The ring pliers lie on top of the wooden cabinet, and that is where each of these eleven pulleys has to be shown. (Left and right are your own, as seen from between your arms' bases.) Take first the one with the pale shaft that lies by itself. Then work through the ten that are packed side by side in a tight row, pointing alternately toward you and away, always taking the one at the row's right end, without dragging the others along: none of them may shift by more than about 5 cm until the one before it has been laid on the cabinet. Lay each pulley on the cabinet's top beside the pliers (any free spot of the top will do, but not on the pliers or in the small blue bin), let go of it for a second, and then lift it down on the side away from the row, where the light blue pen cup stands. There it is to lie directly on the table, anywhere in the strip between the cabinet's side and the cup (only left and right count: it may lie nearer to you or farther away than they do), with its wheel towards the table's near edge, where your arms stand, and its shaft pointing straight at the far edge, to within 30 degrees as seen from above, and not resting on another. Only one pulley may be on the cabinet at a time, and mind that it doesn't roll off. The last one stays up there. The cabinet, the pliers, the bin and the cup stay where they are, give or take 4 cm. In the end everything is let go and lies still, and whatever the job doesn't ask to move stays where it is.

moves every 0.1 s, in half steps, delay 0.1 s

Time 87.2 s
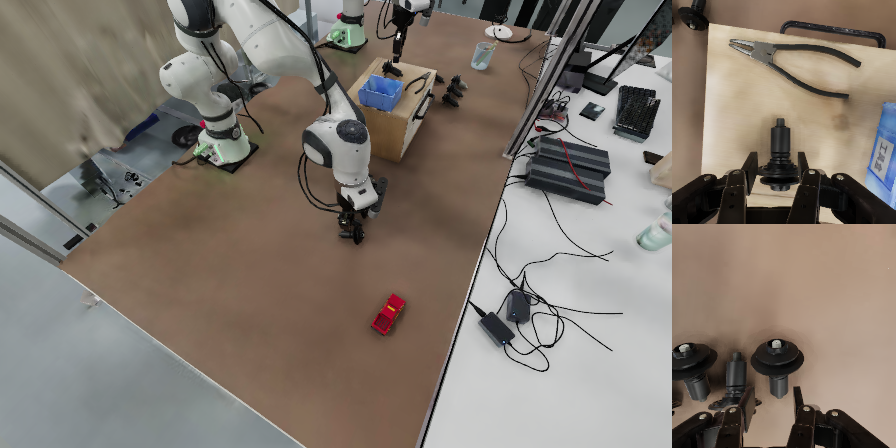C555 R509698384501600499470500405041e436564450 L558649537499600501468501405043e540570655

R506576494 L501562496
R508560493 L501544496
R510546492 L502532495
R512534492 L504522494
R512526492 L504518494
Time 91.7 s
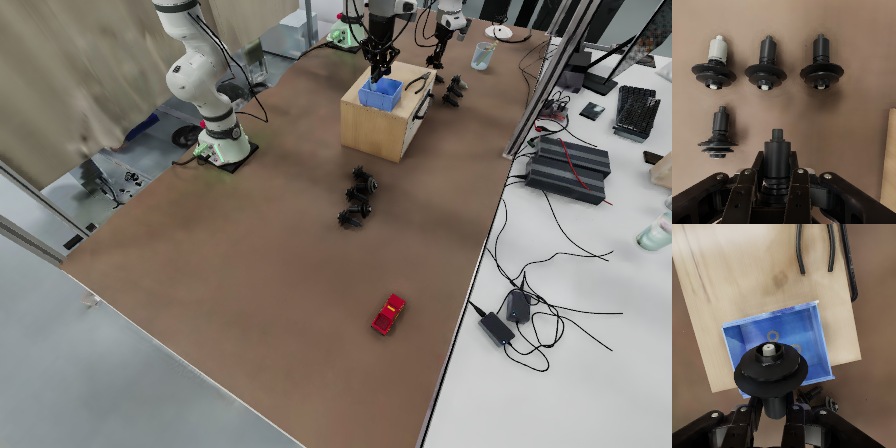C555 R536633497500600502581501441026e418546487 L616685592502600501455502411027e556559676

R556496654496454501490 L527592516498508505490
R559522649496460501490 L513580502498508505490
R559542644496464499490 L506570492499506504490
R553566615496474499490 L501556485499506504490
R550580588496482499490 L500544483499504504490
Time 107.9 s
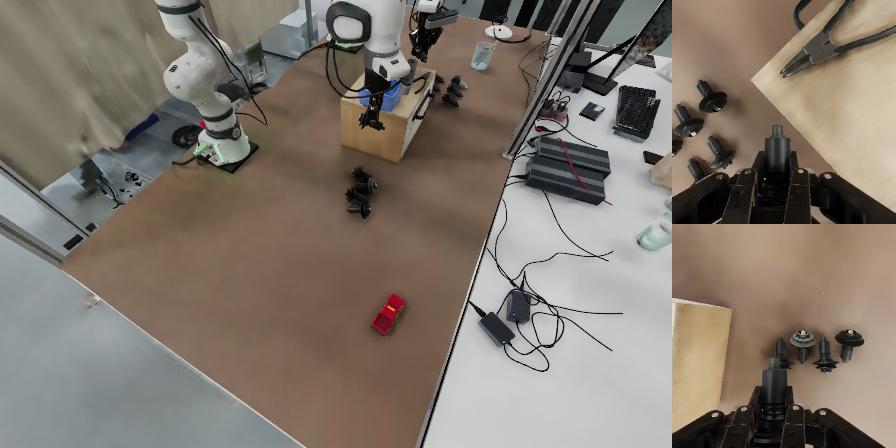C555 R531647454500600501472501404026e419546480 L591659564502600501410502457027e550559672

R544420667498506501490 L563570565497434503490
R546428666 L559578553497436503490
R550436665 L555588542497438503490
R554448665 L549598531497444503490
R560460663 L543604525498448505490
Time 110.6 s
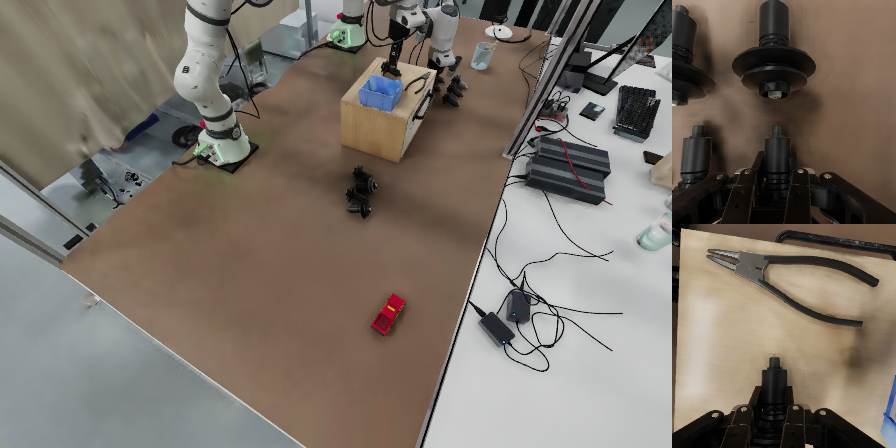C555 R556657537498600502469501405026e448562493 L609711577500600501451501413027e563575662

R502498489496502495490 L506502494
R502498489 L506502494
R502498489 L506502494
R502498489 L506502494
R502498489 L506502494
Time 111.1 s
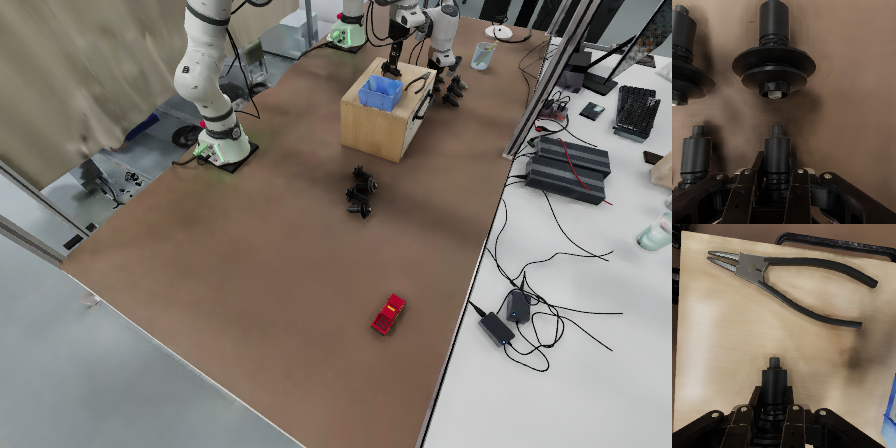C555 R556657537499600501468501405026e448562493 L609711577500600501451501413027e563575662

R498498494 L506502494
R494498502 L506502494
R494498500497500497522 L506502494500496500522
R494498500497500499522 L506502494500496500522
R494498500497500499522 L506502494500496500522
R494498500497500499514 L504498494500498500514
R494496500497500499505 L502492495498498501505
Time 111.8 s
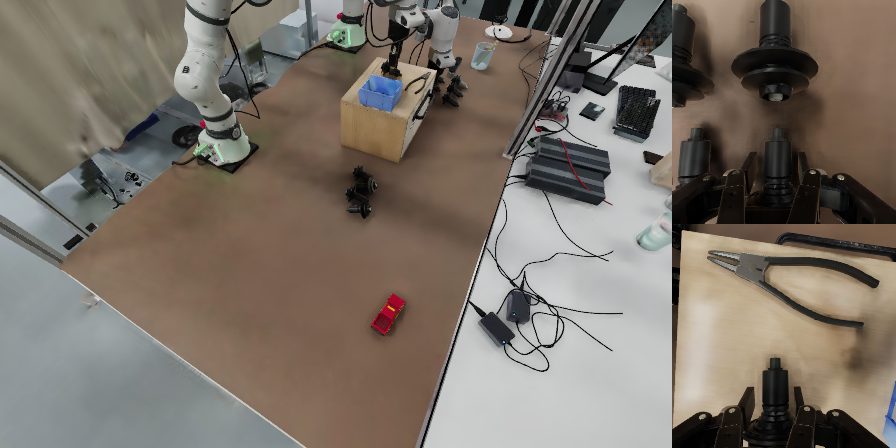C555 R556657538499600501468501405048e448562493 L610712577500600501451501413049e563576661

R494494500 L499488496
R493494498 L497490499
R493492498 L499492503
R493494498 L498492505
R495494498 L498494505
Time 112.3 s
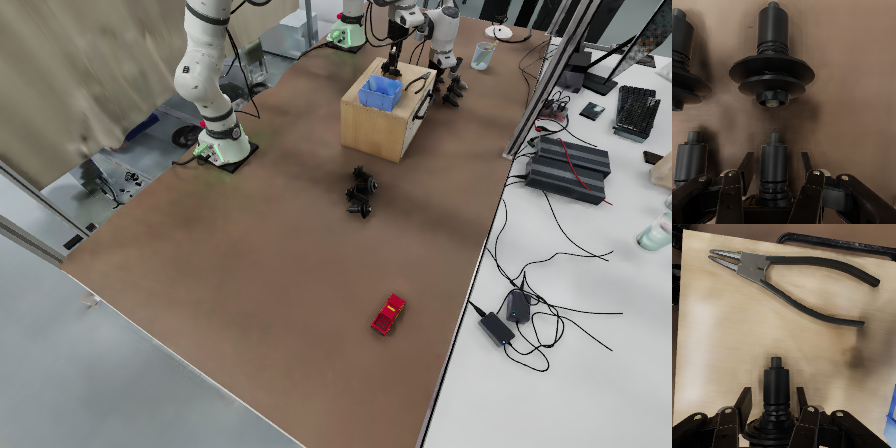C555 R556657538500600500468500405047e447562493 L610712576500600500453500412048e563576661

R495496498 L498494505
L498494505
R499478498500500500495 L496482506502502499494
R499456498500500500495 L496468508502502499494
R498426494 L494440508503500501495
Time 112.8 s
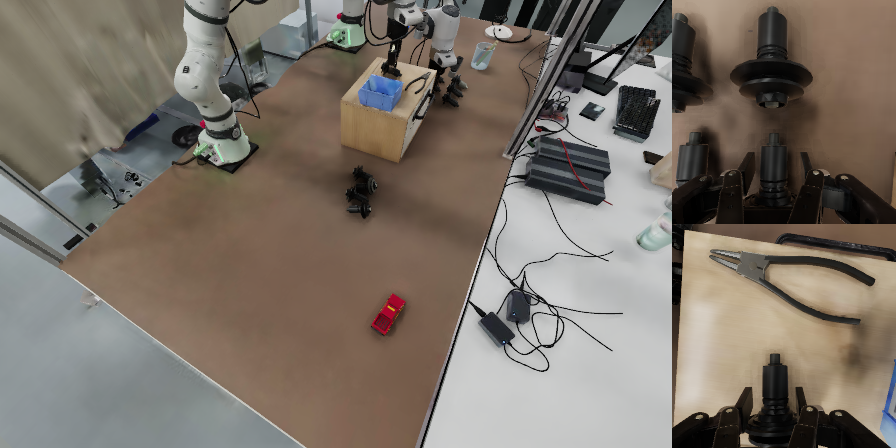C555 R555655538501600500468500405042e445560493 L611710575500600499452499412042e562574662

R496404489 L493418511
R487392456 L488390508
R475390424 L480370505
R463410382504498505500 L468362499503498501500
R450430352506496506500 L457360492503496501500
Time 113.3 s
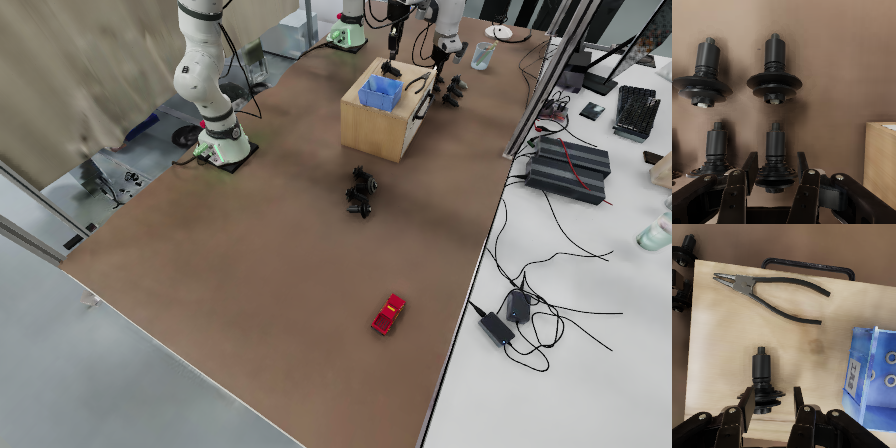C555 R553637528502600497466498406042e438555491 L610690574501600499452500412042e558567666

R437464333506494506500 L447366483503494501500
R429486328508494506500 L443374476503490501500
R426510331508492506500 L437380467503488501500
R428524337507492502500 L437384461503488503500
R433538341508492499500 L433388456503488503500
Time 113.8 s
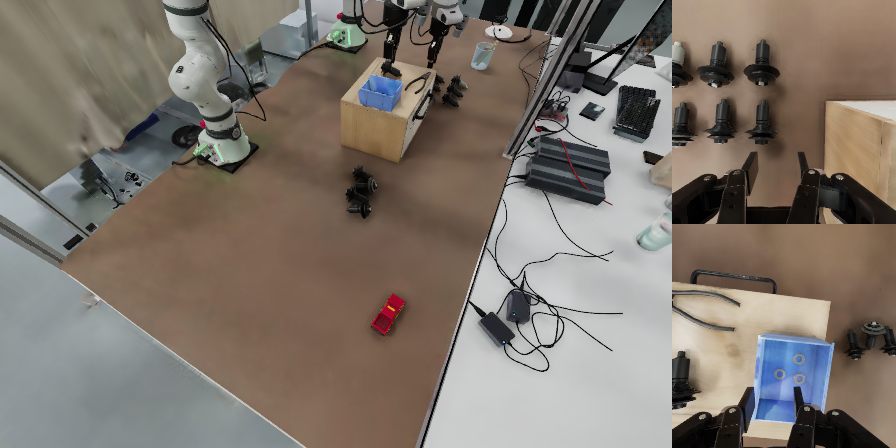C555 R543633493499600497466496406042e426548486 L599665569500600499455499411042e550559672

R437548346508492497500 L434390451503486501500
R440558349508492497500 L433394447504486501500
R446564352508492497500 L429398444504486501500
R449572357508492497500 L427402439504486501500
R455576359509492497500 L426408435502486499500
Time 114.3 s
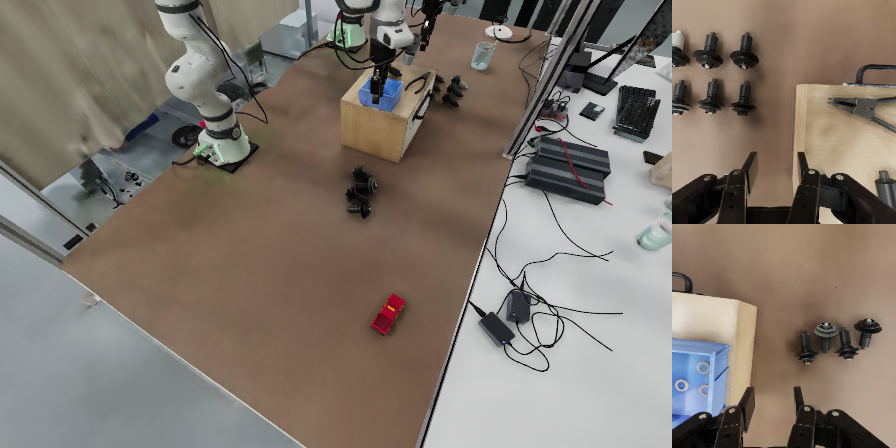C555 R531644460498600496466496406042e418546482 L584644559500600499459499409042e544557672

R460582362509492495500 L422420430502486499500
R462588363507492495500 L420432424504486499500
R469596365507492495500 L423460421504488501500
R474606367508492497500 L429484419504488499500
R479618369508492497500 L441516423504488499500
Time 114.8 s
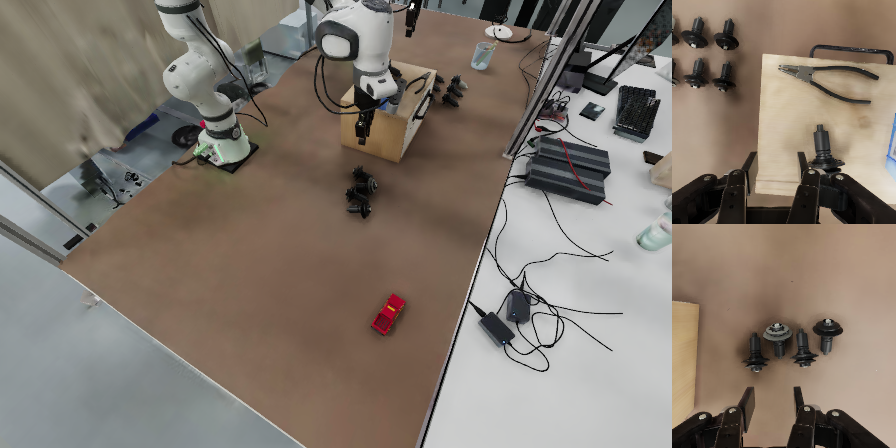C555 R519660432498600497467497406042e419547475 L566629548499600498463498407042e540560667

R484628372505492496500 L449538427505488496500
R493632390505492496500 L467554442505490496500
R500634409505492496500 L479562452504492494500
R509614442505492496500 L499556466502492495500
R518594466503492497500 L510548475501492496500
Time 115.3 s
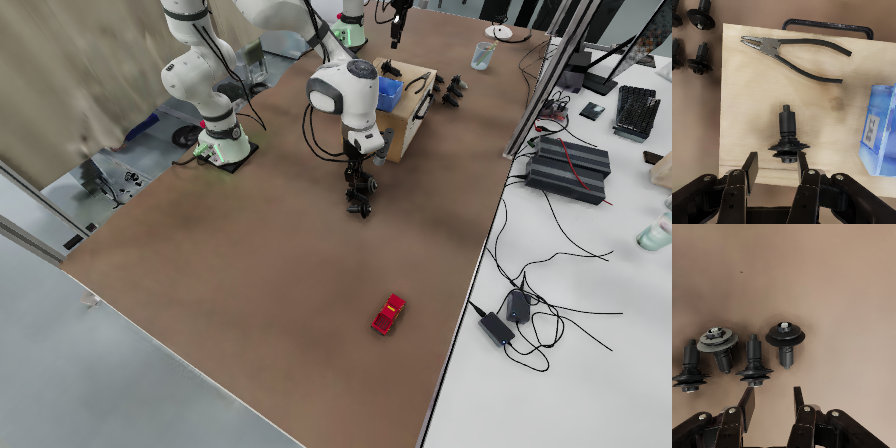C555 R513683412499600499467498406042e427552466 L554637540498600501465500406042e538566659

R524566483503492497500 L518536479500494494500
R526546489503494497500 L519530483498494494500
R526526489503494497500 L520522484498494494500
R526514489503494497500 L519516487498494494500
R526508489503494497500 L519514489500494494500
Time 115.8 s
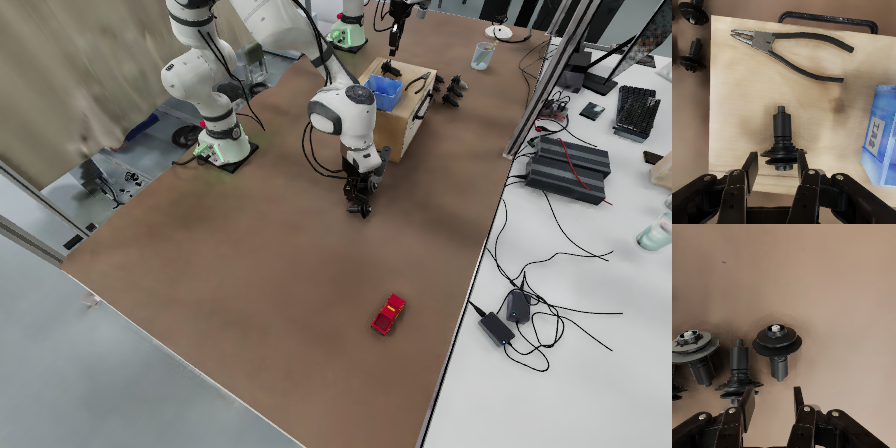C555 R513692411498600499468499405042e432555462 L554640539497600501465500406042e539568657

R526506489501494497500 L519512489500494494500
R526506489501494497500 L519512489500494494500
R526506489501494497500 L519512489500494494500
R522506490503494497500 L515510488499496496500
R517508494 L509506490
R510506499 L506502494
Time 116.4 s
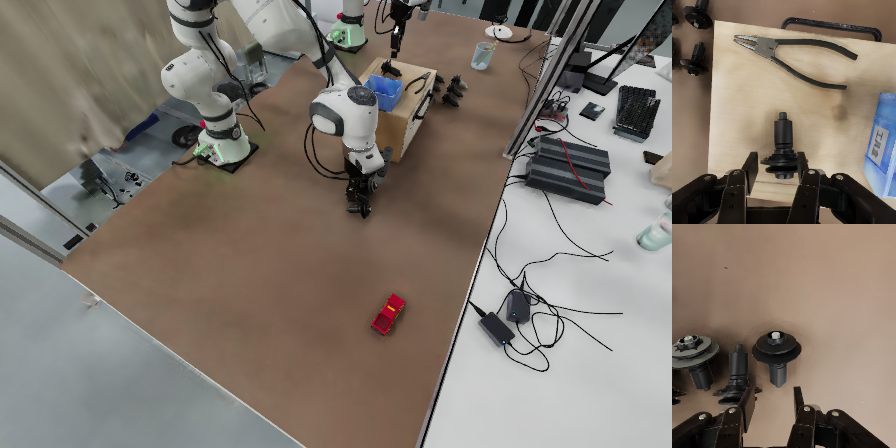C555 R515692410500600499470499404042e433556461 L556642538500600501467501405042e539568657

R504502499 L503498497
hold
R498496501
R496496501
R497496503
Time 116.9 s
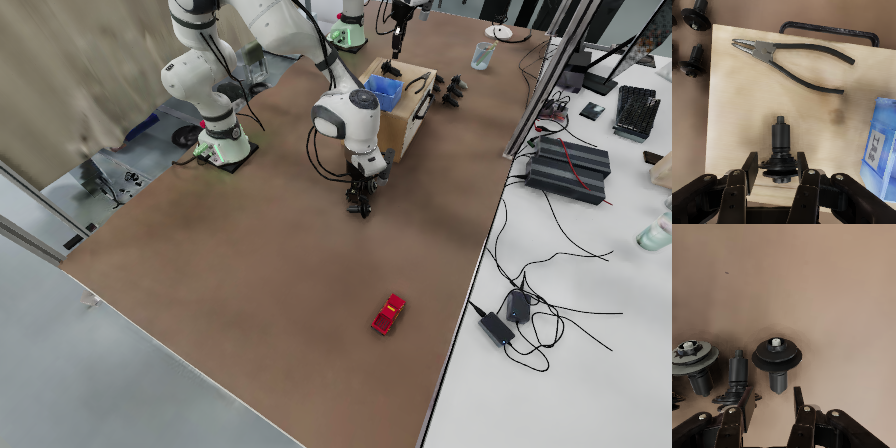C555 R516693410500600500471500404042e434557460 L557642537500600500468500405042e540569656

R497498503
R498498505
R498498505
R497498503
R497498503
R494498502
R494498502
R495498504
R495498504
R497498503
R495498504
R496498501
R500518500 L501522497499498498500
R505538496497500499500 L504542494497494499500
R505562496 L504564492497494499500
R511582494 L504576492
R512586492 L504570494
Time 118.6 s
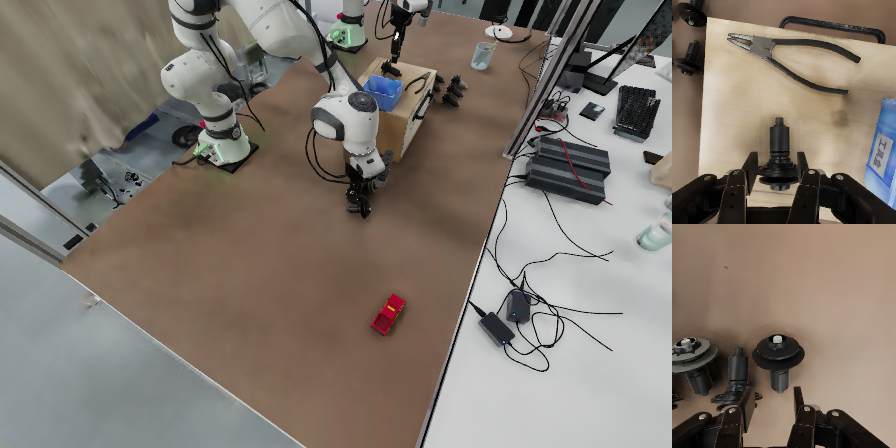C555 R515697411500600501471501404042e435559459 L556649537499600500469500405042e540570656

R514580491 L507560495
R515564488 L508542497
R515550488 L508530497
R516536486 L508520497
R518530485 L508514497
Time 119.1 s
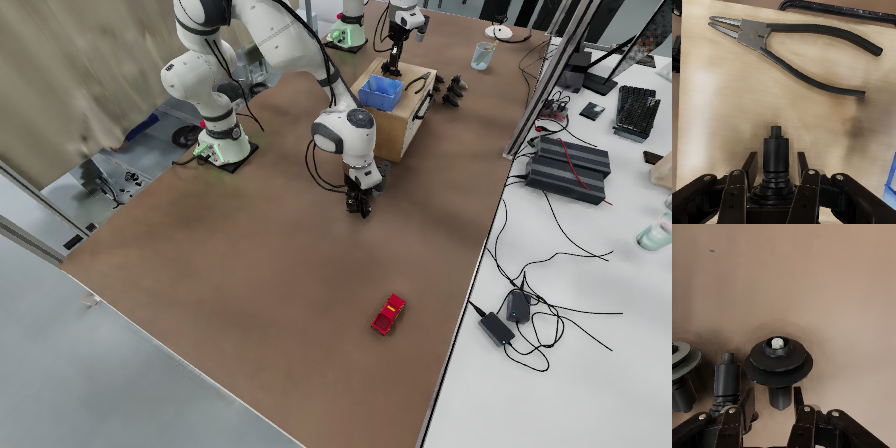C555 R514707411500600502471501404042e439562456 L556658537499600501469500405042e540571655

R514524486 L508510499
R511522488496500499500 L508508504499498498500
R511520488 L508504504
R511518488 L507502502
R511518488496500499460 L507500502499498498460
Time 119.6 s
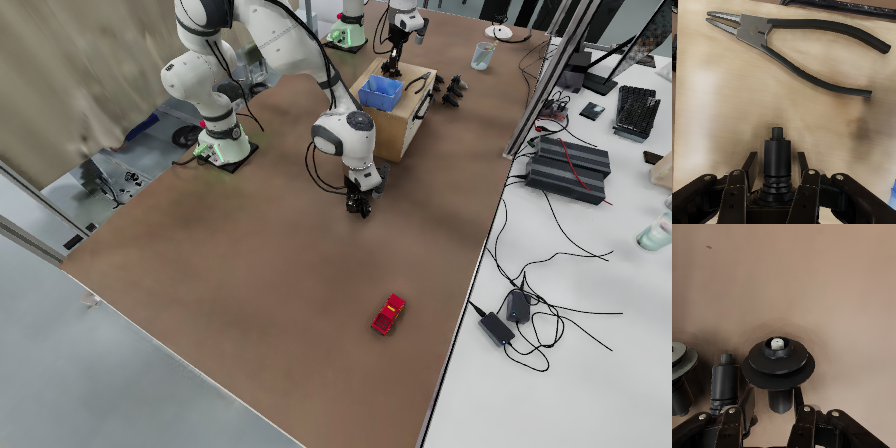C555 R514708412500600502470501404042e440563456 L556659537499600501469501405042e540571655

R512516487496500499460 L506500500499498498460
R512516487496500499461 L506500500497498499461
R511516488496500499470 L504500501497500499471
R511516490496500499474 L504500501497500499474
R511516490496500499474 L504500501499500498474
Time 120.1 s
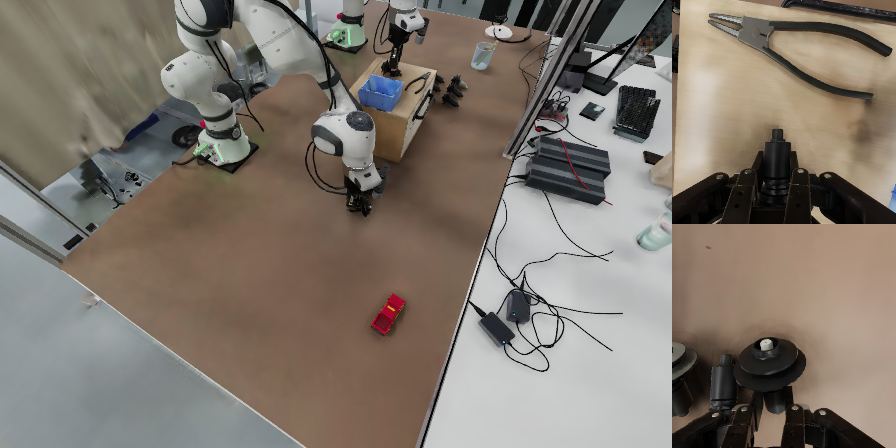C555 R514708411500600502471501404025e440563456 L557659537500600501470501405027e540571655

R511516490497500499474 L504500501500500500474
R511516490
R511516490
R511516490
R511516490
R511494490 L503480501
R511470490 L501460502
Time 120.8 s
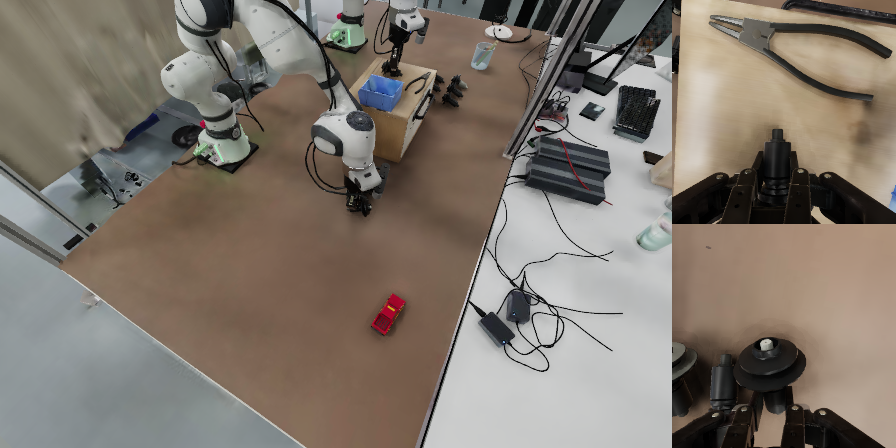C555 R514708411500600501471501404025e439563456 L557659537500600500470500405027e540570656

R512420492497498499490 L505434515
R509370495498496501490 L509408531
R507324521499484503490 L525402570503504501490
R506296547499474503490 L541406604503508501490
R508296582498462501490 L554436640503510503490
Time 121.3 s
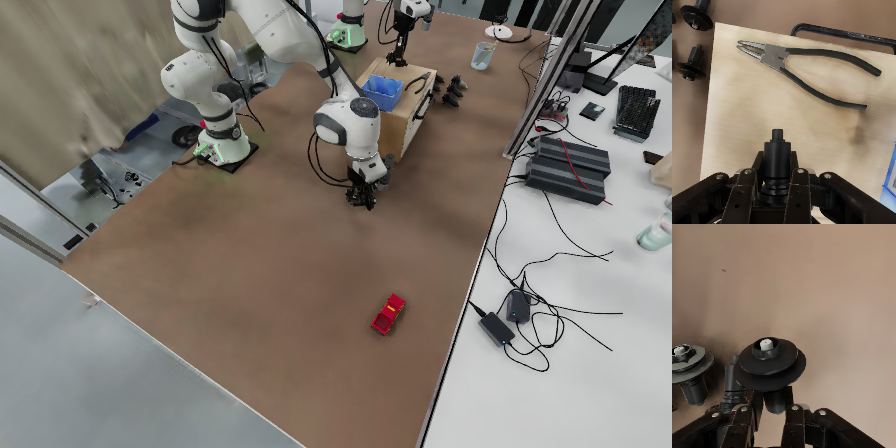C555 R518691411500600501475501403025e434558461 L563648542502600499471499404027e540564662

R506308606498454501490 L559462666504510505490
R507330627499446503490 L557492673502510506490
R505348640499442503490 L552512672500512506490
R506364649499438503490 L547530668498512507490
R507372652499436503490 L545540662498512507490
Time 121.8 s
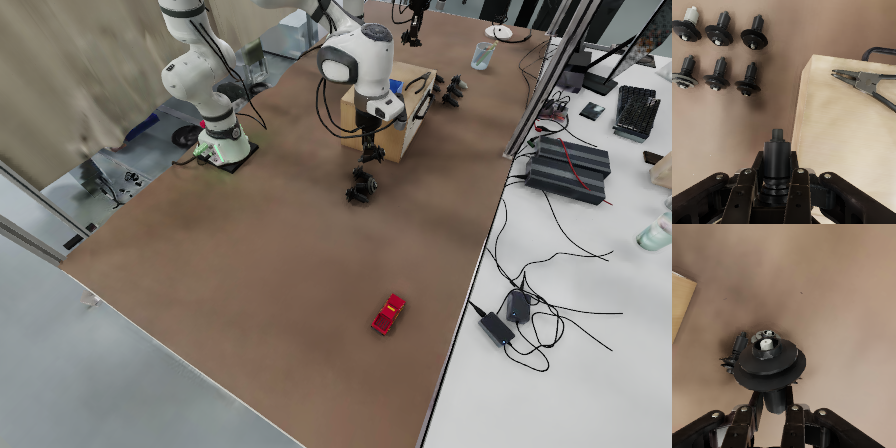C555 R524661433501600500506500400025e422548474 L580646571503600502467503406027e540552680

R511382657501434502490 L543548657496514506490
R518388659501432502490 L542552650496514506490
R524396663501430502490 L542558644496514506490
R528404668503430501490 L542560638496514506490
R531414672503430501490 L544564631495512504490
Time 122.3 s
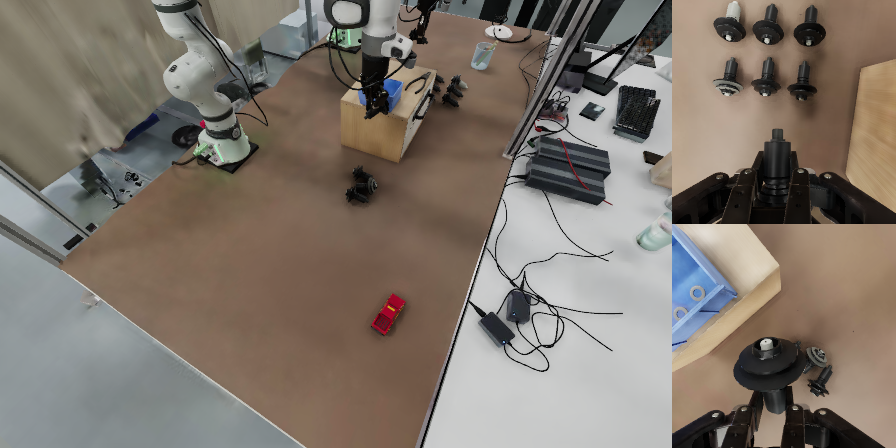C555 R530643464500600499548499412025e415545483 L594660601502600503461503408027e538545694

R534424675503430501490 L545566626495512504490
R537438676503434501490 L545570622495512504490
R541450676503436503490 L548572619495512504490
R547472676503438503490 L550578612495512504490
R553490674501440504490 L552584607495512504490
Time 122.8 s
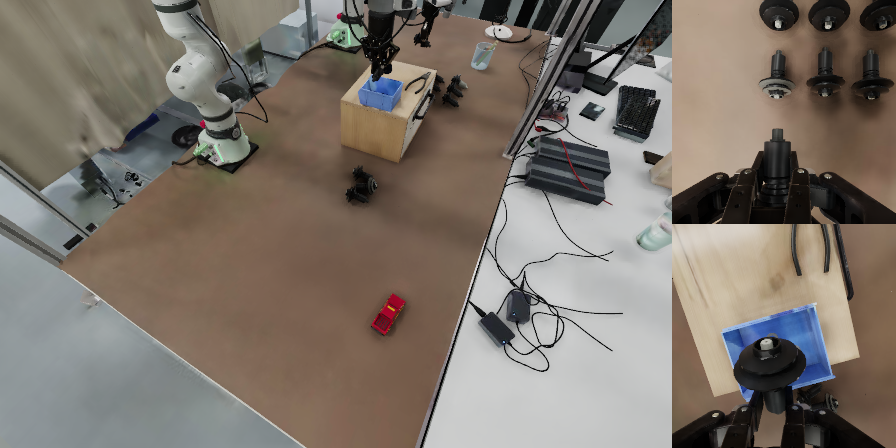C555 R536633499502600500579499439025e418546488 L606676627501600502457502410027e540544700

R555516667499446504490 L548594595496510501490
R556536665499450504490 L548608583496510501490
R551560639499460504490 L534610549497508503490
R548576617501470504490 L525608523499506503490
R540578573501482502490 L516592497
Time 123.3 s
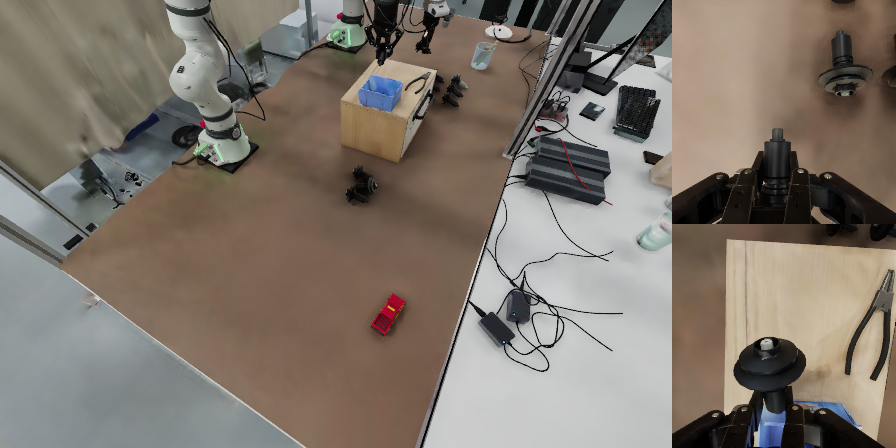C555 R543641530500600500593500464025e431551490 L613695646501600501453501412027e547547698

R533572539500490500490 L510578481
R524554515 L509560478
R518538504 L510546475
R513522502 L510534473
R509514501 L512526473
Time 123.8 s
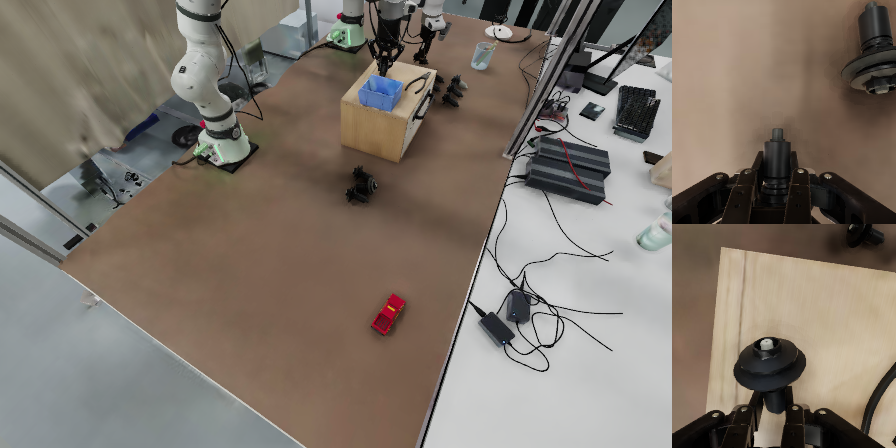C555 R546655535498600501595502469025e440556490 L613707647501600501453502412027e554551691

R506508500 L511520471
R504506501 L511516471
R502504499 L511510471
L512506473
L512502473
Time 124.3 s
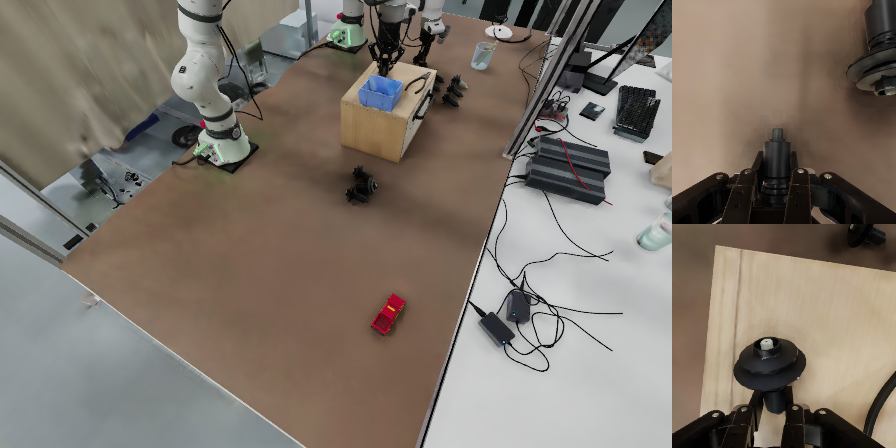C555 R547656535498600501595502469025e441557490 L613710647501600501453502412027e556553689

L510502473
L510502473
L510502473
L507502478
L505502485
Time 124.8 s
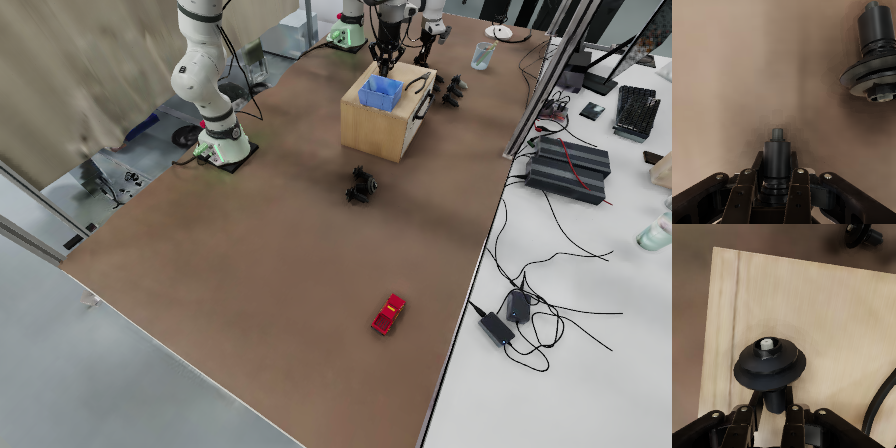C555 R547656535499600500595501469025e441557490 L615710644501600500452501412027e557553688

R497504499 L501502496
R497504499
R497504497 L497498503
R497504497 L497496503
R497504497 L497496503
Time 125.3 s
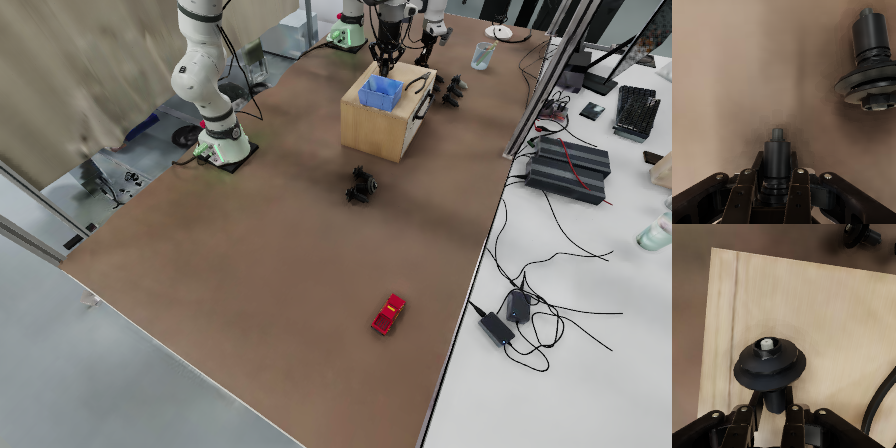C555 R547656535500600500595500469025e441557490 L615710644500600500452500412027e558554687

R497504497 L498496501
R497504497 L498496501
R497504497 L498496501
R497504497 L498496501
R497504497 L498496501
R497504497 L498496501
R497504497
R497504497
R497504497
R497504497
R497504497
